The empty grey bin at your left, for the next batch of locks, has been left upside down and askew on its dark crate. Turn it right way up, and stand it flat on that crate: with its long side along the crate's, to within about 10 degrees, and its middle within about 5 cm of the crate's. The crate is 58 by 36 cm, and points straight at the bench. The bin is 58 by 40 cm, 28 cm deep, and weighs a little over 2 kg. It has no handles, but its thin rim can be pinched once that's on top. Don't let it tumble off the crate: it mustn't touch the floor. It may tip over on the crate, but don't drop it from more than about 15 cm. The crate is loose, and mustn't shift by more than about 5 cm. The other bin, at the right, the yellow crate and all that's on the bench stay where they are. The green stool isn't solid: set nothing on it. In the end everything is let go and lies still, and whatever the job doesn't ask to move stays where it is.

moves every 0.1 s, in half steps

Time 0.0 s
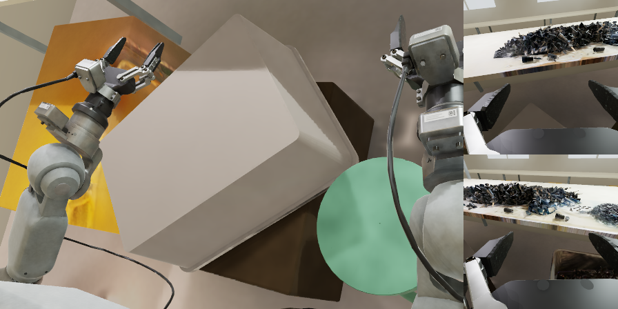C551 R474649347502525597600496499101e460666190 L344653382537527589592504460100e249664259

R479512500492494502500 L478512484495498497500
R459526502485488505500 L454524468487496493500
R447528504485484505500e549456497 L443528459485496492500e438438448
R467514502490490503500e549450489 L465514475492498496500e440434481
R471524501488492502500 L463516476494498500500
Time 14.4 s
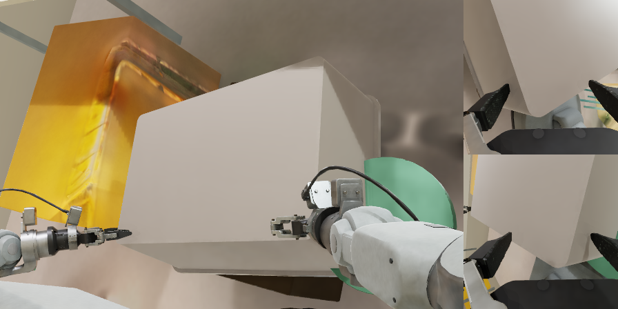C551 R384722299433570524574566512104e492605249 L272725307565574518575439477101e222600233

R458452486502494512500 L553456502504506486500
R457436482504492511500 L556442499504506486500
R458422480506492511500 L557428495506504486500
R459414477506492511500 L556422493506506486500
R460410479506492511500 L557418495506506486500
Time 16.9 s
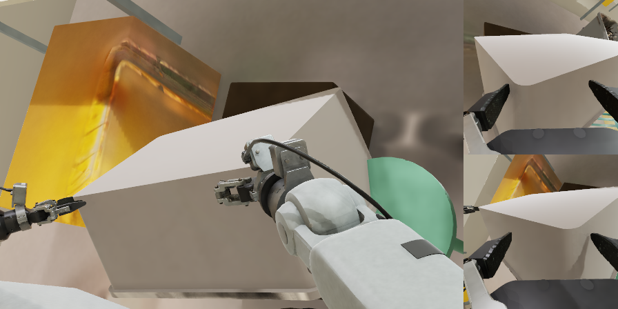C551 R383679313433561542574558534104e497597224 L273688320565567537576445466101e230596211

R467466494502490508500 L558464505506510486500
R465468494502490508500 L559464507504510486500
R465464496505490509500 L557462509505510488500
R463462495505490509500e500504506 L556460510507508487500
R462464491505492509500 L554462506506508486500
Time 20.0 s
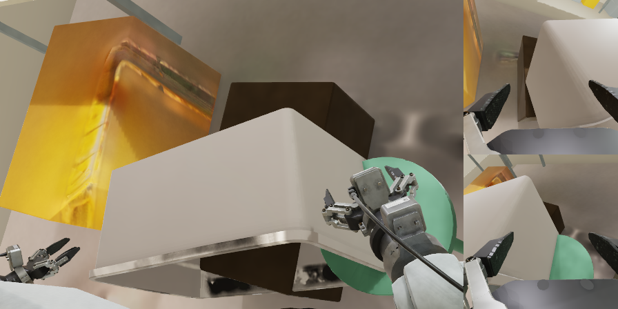C551 R424698308453558567588531535100e491602191 L242708301549559564587464466101e243609191

R508548445515504489500e498486492 L493548445517490507500
R499550435513502489500e502484506 L498550442517490507500
R496536453506500494500 L496534461510494505500
R499536456508502493500 L497534463510494505500
R498540448515502489500 L499540456517494507500
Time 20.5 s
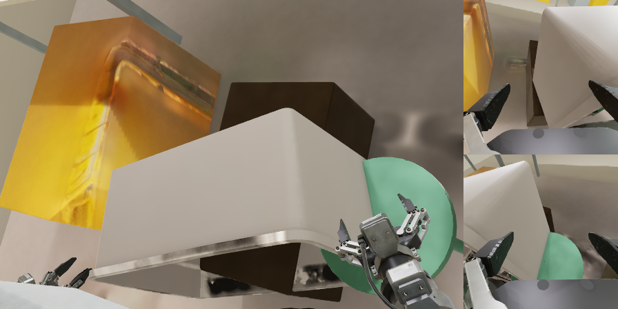C551 R425707298460552576592517536100e492601193 L242717290542552574591475466101e252616183

R497556430513502489500 L501554437516490505500
R497540451506500494500 L499538458511492503500
R491542451506502494500 L505538463512492505500
R487542452515506489500 L510542459518490509500
R480558435510504491500 L517552447514486506500
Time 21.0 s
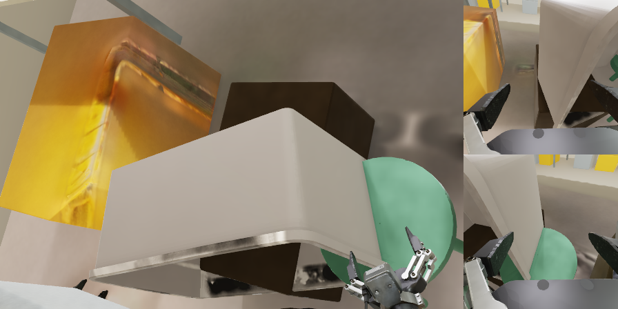C551 R424716286468544584594503534100e496608211 L244727278533543584594485471101e264627178

R464556446508508493500e496596579 L532548461512482505500
R453552463508514493500 L545544475512480505500
R444542469507516496500 L551538482511480503500
R466526479504508499500 L529522491506488500500
R471520488502506499500e482552491 L523516495504490501500
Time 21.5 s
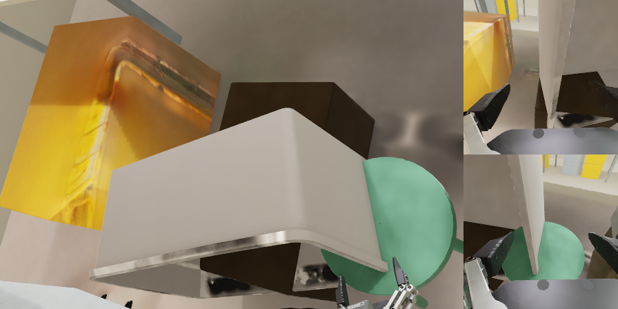C551 R415726279479540589597496524100e492631224 L252736273520537591598490483101e279635174

R475520495503510497500e480556483 L522516497505488503500
R466518492504510499500 L532518496504488501500
R475516493504508499500 L525512500504490501500e518504496
R478512496e483534474 L519508500503492501500e506498498
R482510497502504499500e488524462 L520508498502496499500
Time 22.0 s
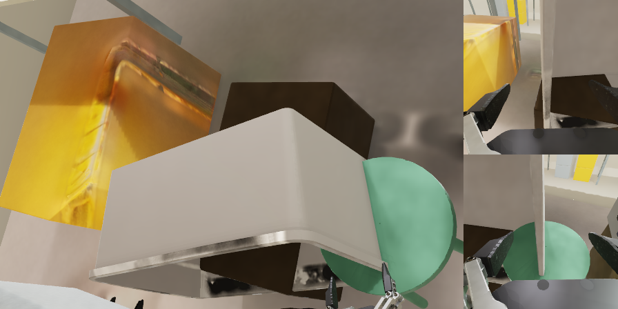C551 R409729278486537592598494518100e487641221 L258739272512534593599492491101e285637172

R491508497502506499500 L516506497503496501500
R486508496502506499500 L514510498503494501500
R487508498 L514510498502494499500
R485508498502502499500e487518464 L511508496502494499500e510504499
R494504500e492510463 L506506498e504500499
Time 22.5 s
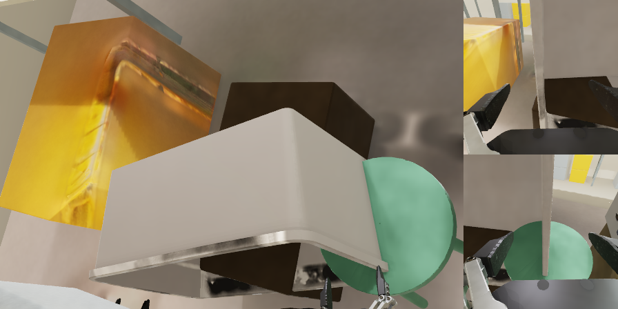C551 R406731278489536593599493514100e484646216 L261740272508532594600493494101e289638172

R501502497 L503504497
hold
hold
hold
R493510523504500499484 L498510521503500501484
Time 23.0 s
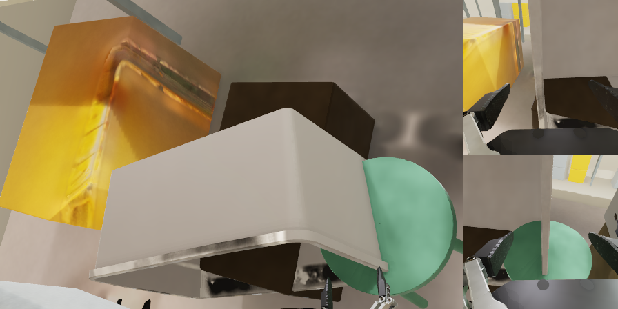C551 R407731277490536593599493513100e484646214 L261741272507532594600493495101e289639172

R489518543506500500484 L499518542506500500484
R491512538506500500489e487520492 L500512540506500500488
R498508532504500501477e492510482 L498510532503500501477
R500512527500502500480 L496510528500498500479
R501510529500502500486 L498508532500498500485
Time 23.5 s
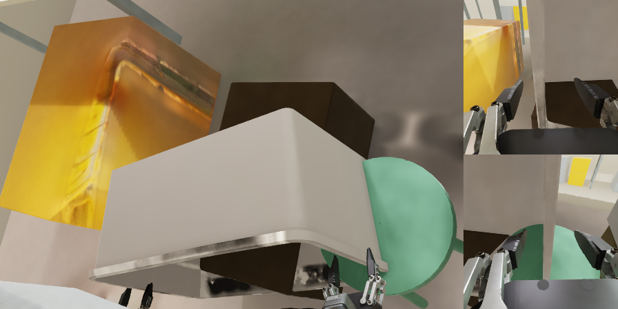C551 R405735285490533594599492513068e481651214 L261744280507530595600493495070e289645176

R496502520 L500504521500500500495e475502508
R499502517502500499479e496504489 L499502517502500499479e471498507
R497504518502500499480e495504485 L505504515500502500480
R501506516500502500486 L504508513500502500486
R498506515 L503504516
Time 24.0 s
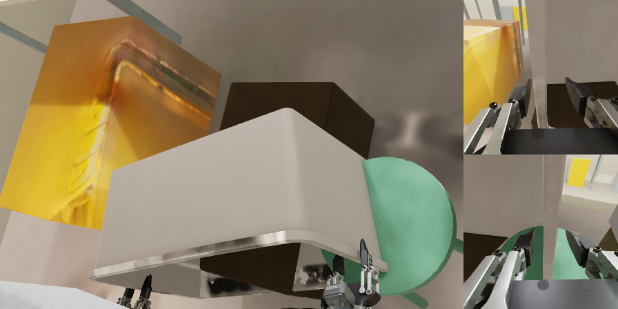C551 R405736290490533594599492513046e480652213 L261745284507529595600493495047e285646177

R497504516 L503504516
R499502517 L502506514
R500500513 L502504512e481498506
R500500506500500500460 L500502506500500500460e482496504
R499500504500500500460e499500490 L502502499500500500460
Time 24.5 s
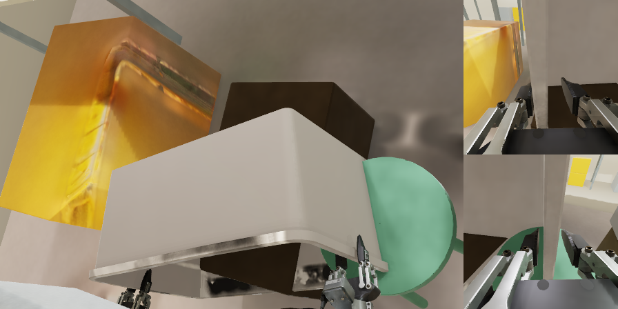C551 R404737292490533594599492513024e480653214 L262746287507529596600493494026e283647179

R499500504501500502466e499500490 L501502497498500501465
R500500500500500500485 L501502497498500501484
R506500500 L496500499500498500495
R506500500 L496500499500498500495
R506500500 L496500499500500500495
